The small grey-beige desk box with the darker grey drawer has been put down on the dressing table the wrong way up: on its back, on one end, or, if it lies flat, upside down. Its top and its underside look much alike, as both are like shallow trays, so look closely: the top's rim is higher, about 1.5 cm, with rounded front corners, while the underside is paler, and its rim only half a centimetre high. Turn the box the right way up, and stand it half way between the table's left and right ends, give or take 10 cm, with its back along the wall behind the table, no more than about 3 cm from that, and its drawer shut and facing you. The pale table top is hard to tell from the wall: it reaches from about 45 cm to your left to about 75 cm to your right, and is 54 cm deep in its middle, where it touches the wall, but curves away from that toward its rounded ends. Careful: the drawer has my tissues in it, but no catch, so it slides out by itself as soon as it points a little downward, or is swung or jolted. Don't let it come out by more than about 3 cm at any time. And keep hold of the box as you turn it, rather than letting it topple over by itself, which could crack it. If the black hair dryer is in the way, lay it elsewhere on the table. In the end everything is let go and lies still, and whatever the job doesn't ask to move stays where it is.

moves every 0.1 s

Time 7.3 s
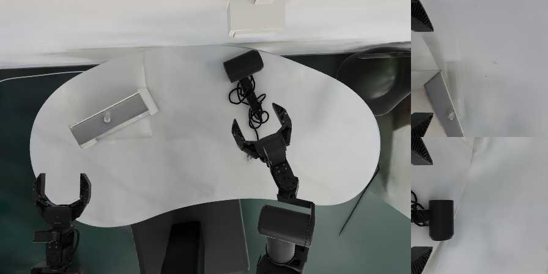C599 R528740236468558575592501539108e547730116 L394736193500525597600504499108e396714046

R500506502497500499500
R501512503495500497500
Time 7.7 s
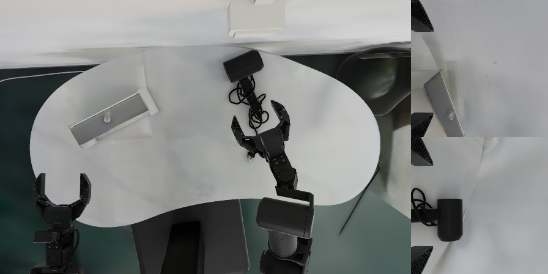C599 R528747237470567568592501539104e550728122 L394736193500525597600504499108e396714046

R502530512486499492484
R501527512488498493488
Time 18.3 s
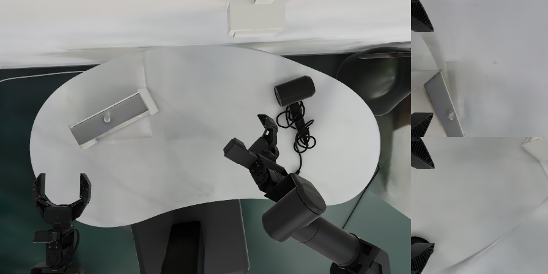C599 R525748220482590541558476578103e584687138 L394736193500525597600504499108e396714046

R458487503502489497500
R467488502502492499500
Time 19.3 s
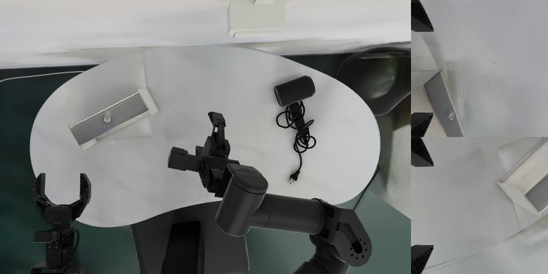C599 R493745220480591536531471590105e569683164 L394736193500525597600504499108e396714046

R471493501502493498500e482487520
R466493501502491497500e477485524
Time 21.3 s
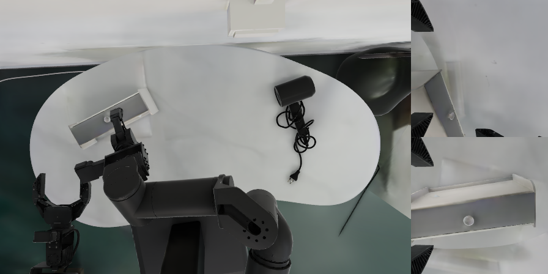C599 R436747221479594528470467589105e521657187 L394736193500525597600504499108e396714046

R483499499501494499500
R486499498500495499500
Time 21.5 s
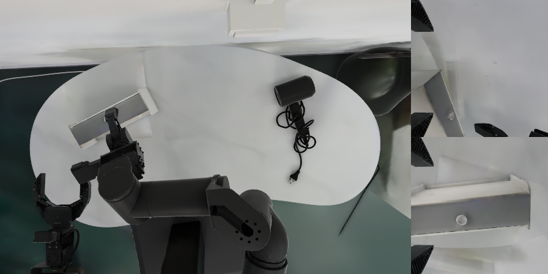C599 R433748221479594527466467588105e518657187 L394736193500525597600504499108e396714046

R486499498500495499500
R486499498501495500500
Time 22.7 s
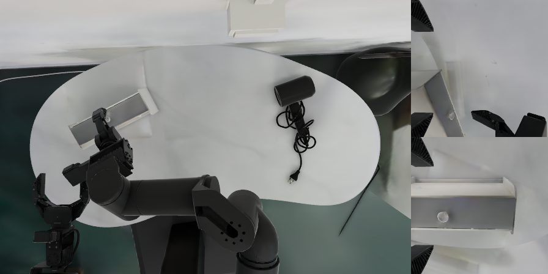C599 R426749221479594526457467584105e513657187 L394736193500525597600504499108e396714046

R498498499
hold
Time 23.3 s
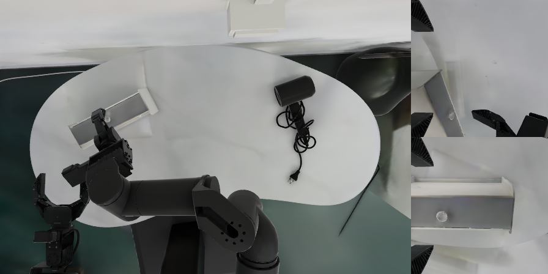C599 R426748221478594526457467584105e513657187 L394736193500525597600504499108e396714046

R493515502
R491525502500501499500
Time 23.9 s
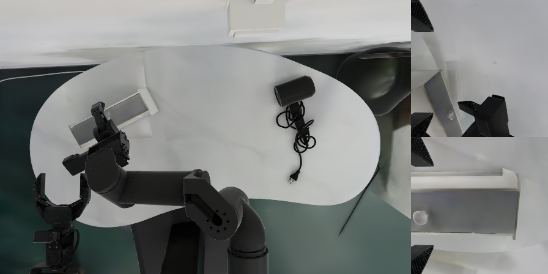C599 R422762225479594527458467584105e507668186 L394736193500525597600504499108e396714046

R496520498
R502506493499501500482
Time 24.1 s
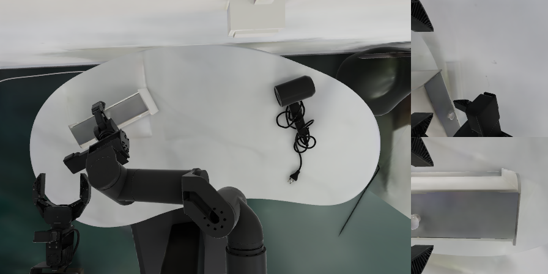C599 R422765224479594526458467585104e506670186 L394736193500525597600504499108e396714046

R506495487499501500482
R507489484500500501481
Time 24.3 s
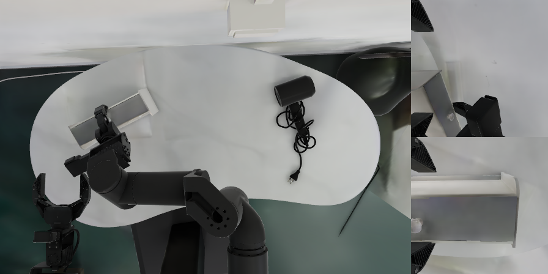C599 R422763222479594527459466585091e508669186 L394736193500525597600504499108e396714046

R508490482500500500490e513503502
R510495478499500499492e512507501
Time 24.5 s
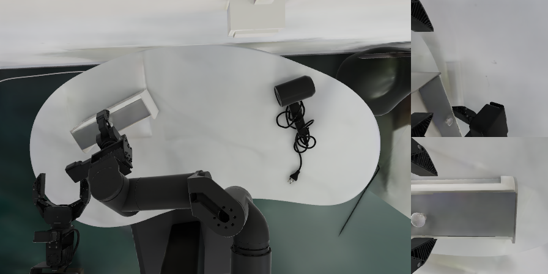C599 R424760220479594528459466584085e510669186 L394736193500525597600504499108e396714046

R510500476498500500495
R506507483498499500495
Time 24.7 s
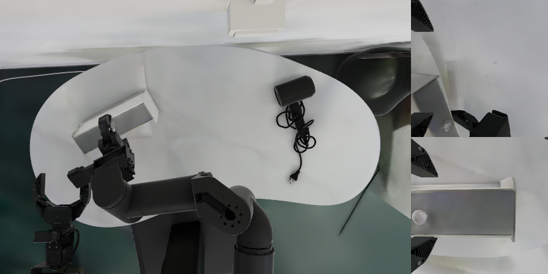C599 R425759217479593528459465584083e512670186 L394736193500525597600504499108e396714046

R503514489
R501516494
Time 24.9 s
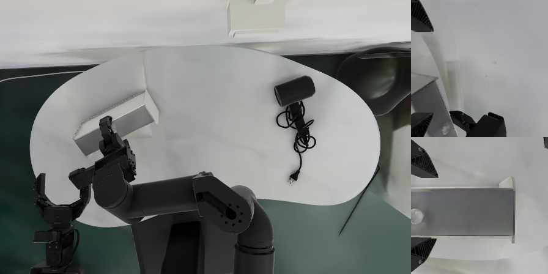C599 R425760216478593528459465584081e512671186 L394736193500525597600504499108e396714046

R500517497
R500512496498500499460
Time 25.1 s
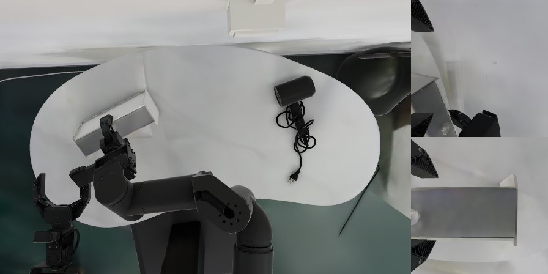C599 R425762217478594528459465584077e512672186 L394736193500525597600504499108e396714046

R501508495498500499460
R502507494498500499460
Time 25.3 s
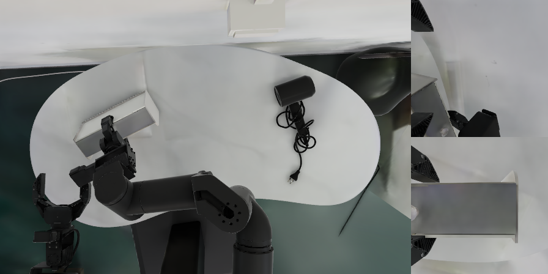C599 R425762217478594528459465584070e512672186 L394736193500525597600504499108e396714046

R502507494498500499460
R502507494498500499460
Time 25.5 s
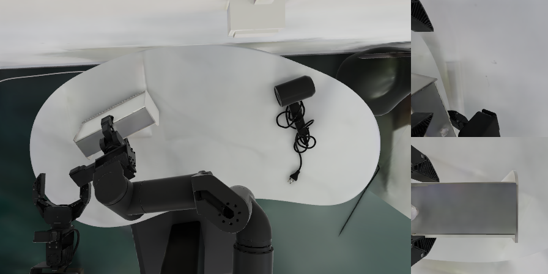C599 R425762217478594528459465584070e512672186 L394736193500525597600504499108e396714046

R502507494498500499460
R502502494
R502498494
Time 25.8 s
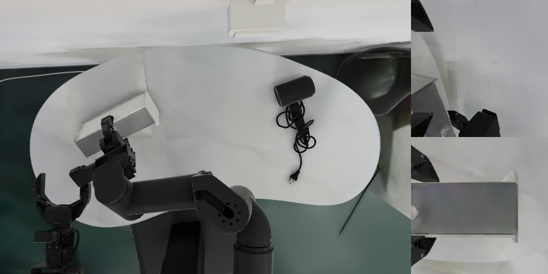C599 R425762216479594527459466585070e512672186 L394736193500525597600504499108e396714046

R501494494
R500491496499500500460
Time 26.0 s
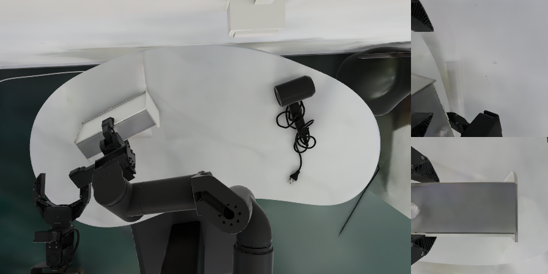C599 R426762215480595525458468585068e512671186 L394736193500525597600504499108e396714046

R499492499500500500460
R497493504501500501460
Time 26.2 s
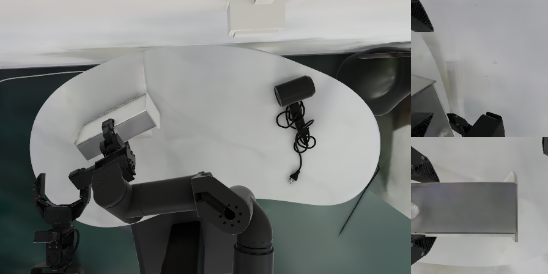C599 R426761214480595525458469585068e512671186 L394736193500525597600504499108e396714046

R497496503501500501460e501503500
R497497502
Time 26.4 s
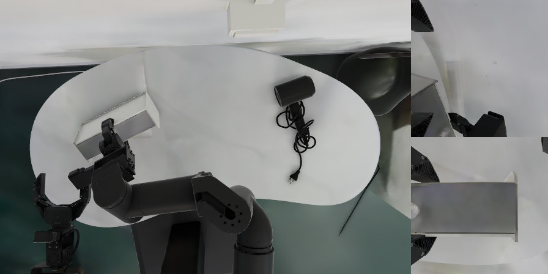C599 R426760215480595526458468585068e512671186 L394736193500525597600504499108e396714046

R498498501
R498498500
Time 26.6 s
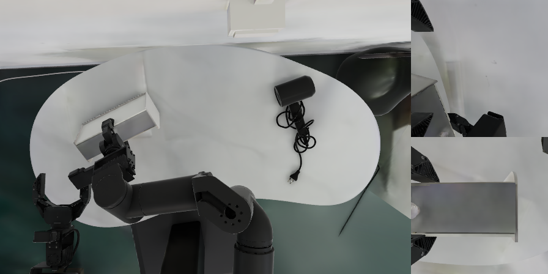C599 R426760215480595525458468585068e512671186 L394736193500525597600504499108e396714046

R498498502
R498498501
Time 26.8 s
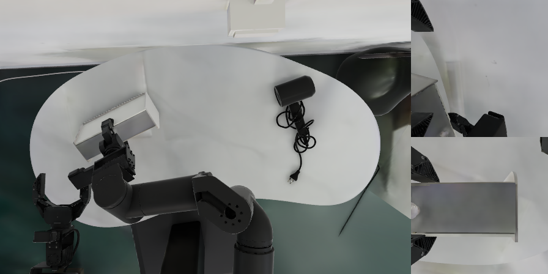C599 R426760215479594525458468585068e512671186 L394736193500525597600504499108e396714046

R499498501
hold
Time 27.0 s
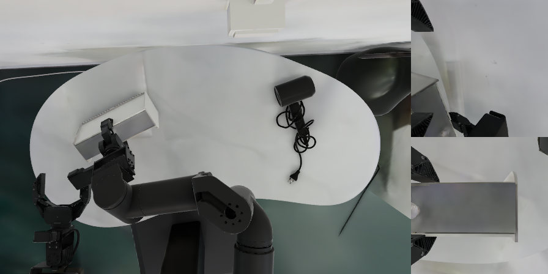C599 R425760215479594526458468585068e512671186 L394736193500525597600504499108e396714046

hold
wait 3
R505495503504504505490
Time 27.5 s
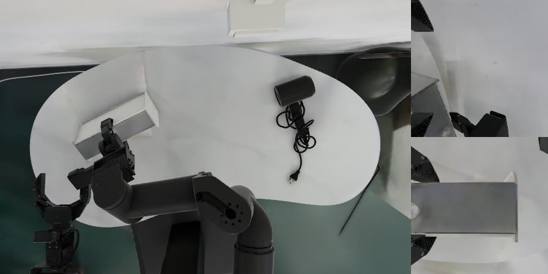C599 R425759216478593528460465585068e514672186 L394736193500525597600504499108e396714046

R510490506509508511490
R517488506509510513490
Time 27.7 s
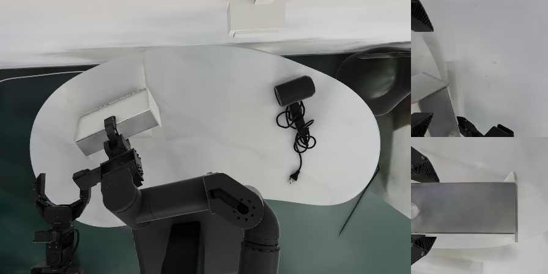C599 R428756218473589537469455584068e519677185 L394736193500525597600504499108e396714046

R519489503508510513490
R520488505508510514490
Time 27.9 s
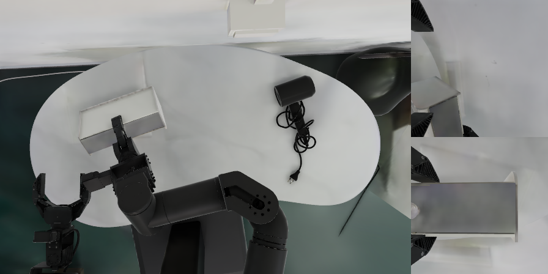C599 R432753220468583546480447582068e527684183 L394736193500525597600504499108e396714046

R521488506508509515490
R523490508508509515490
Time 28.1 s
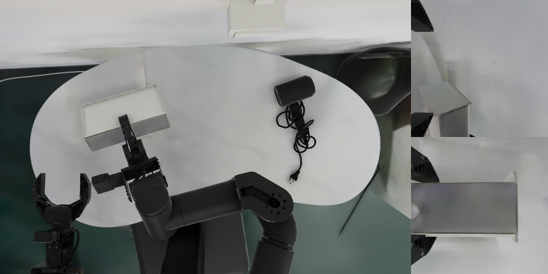C599 R437750222462575554491439579068e535690179 L394736193500525597600504499108e396714046

R524491509508509515490
R525492508508508515490e542517477
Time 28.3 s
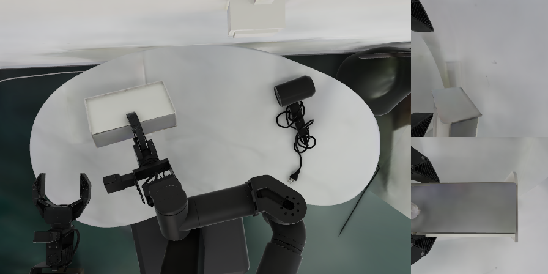C599 R442748224458567561503434575068e543695174 L394736193500525597600504499108e396714046

R526492509509507515490e543511475
R528493512509507515490
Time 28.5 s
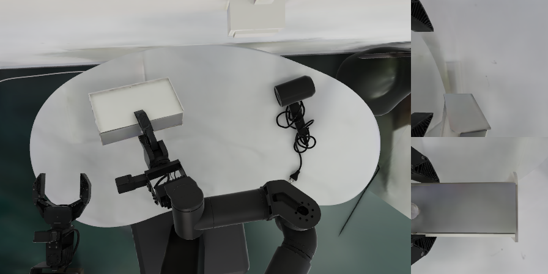C599 R447745227455557568514429569068e552697169 L394736193500525597600504499108e396714046

R529495512508508516490
R531497511507507516490
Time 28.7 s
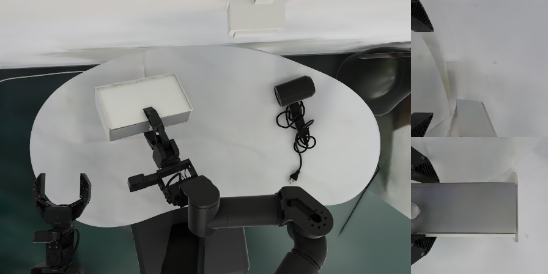C599 R453744230452547574526427563068e560699162 L394736193500525597600504499108e396714046

R532497512508507516490
R530499512509507516490
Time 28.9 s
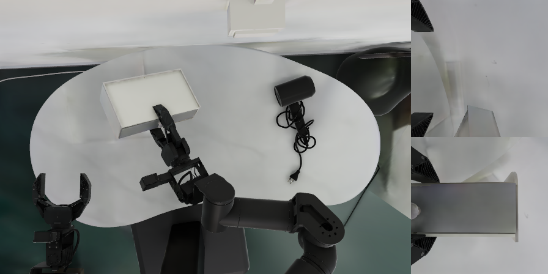C599 R459742232451536579538427556068e566699156 L394736193500525597600504499108e396714046

R527502511508506516490
R516504504495508522490
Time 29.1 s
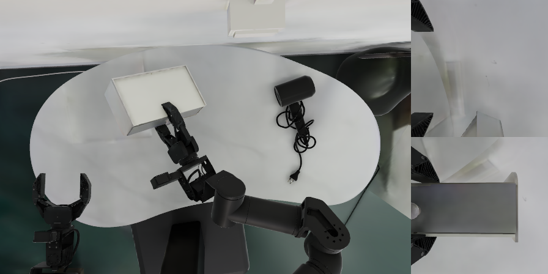C599 R463742234451527583550431553068e570700151 L394736193500525597600504499108e396714046

R507504501484510528490
R500499501479511535490
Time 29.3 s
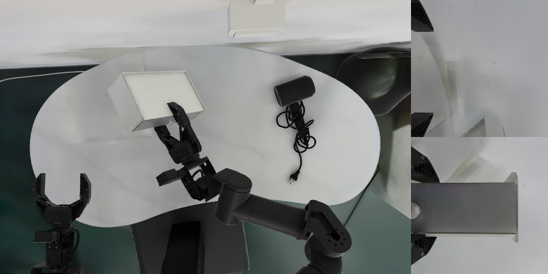C599 R464743234451527583568452556068e571702148 L394736193500525597600504499108e396714046

R500498502477513540490
R500499501475514541490e494526472
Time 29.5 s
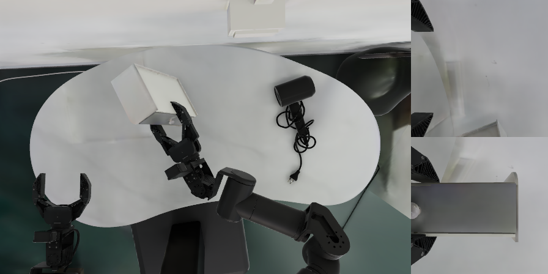C599 R465743234451526583583484554068e570706143 L394736193500525597600504499108e396714046

R500500500475513541490e491528470
R499500499475513542490
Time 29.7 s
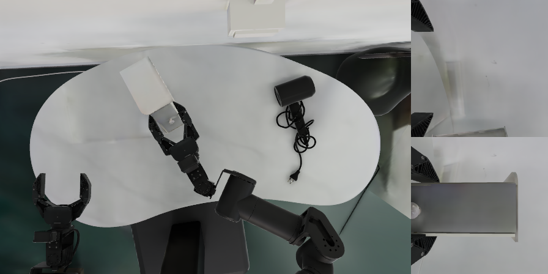C599 R465743235451526583587519545068e568711138 L394736193500525597600504499108e396714046

R500500499474514542490
R498499498474513542490
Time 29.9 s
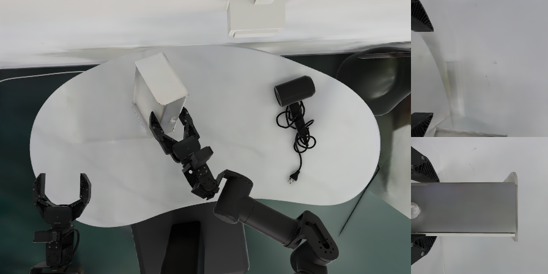C599 R465744234451527583580552530068e566715133 L394736193500525597600504499108e396714046

R498497499476513542490
R498496499479512538490e480523471
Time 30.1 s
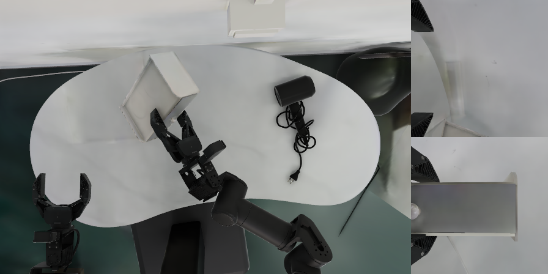C599 R465744234451527583563577512068e562719128 L394736193500525597600504499108e396714046

R497496499481510534490e479521472
R509497505488513523490
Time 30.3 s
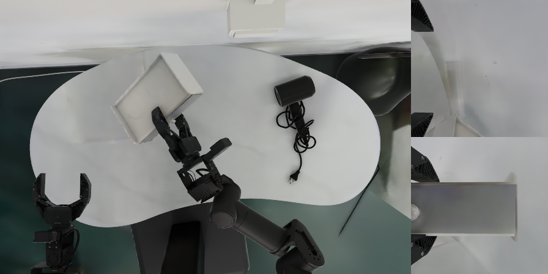C599 R466744235452527584546589497068e558723123 L394736193500525597600504499108e396714046

R521499512495517513490
R525505514497517510490
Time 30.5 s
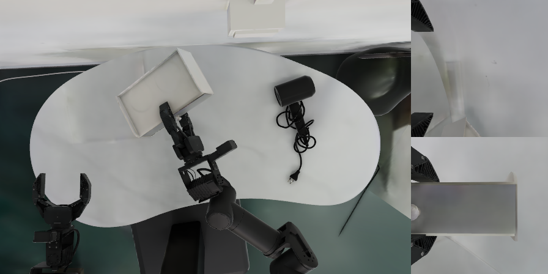C599 R471745238461527588538592489068e554726120 L394736193500525597600504499108e396714046

R525512514497516509490
R518509510498511506490
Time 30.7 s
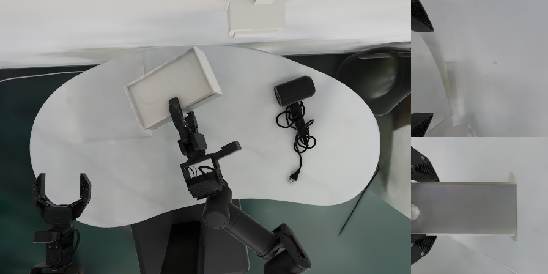C599 R476748240469527591532593483068e551728118 L394736193500525597600504499108e396714046

R515510510499510507490
R519515512500513508490
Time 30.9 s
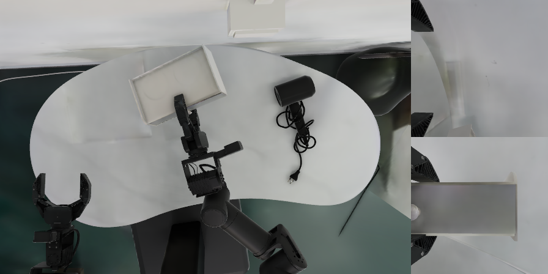C599 R480750242476527593526594480068e548729117 L394736193500525597600504499108e396714046

R516515510499511507490
R512517507499510506490
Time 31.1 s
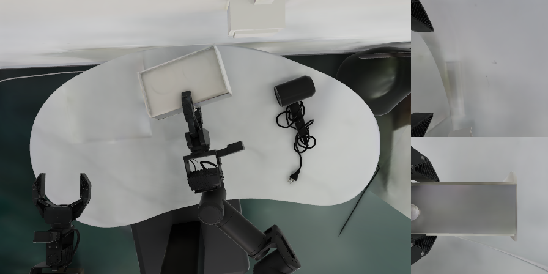C599 R484755244482527595521595477068e544731116 L394736193500525597600504499108e396714046

R512516508501510506490
R511517507500509506490
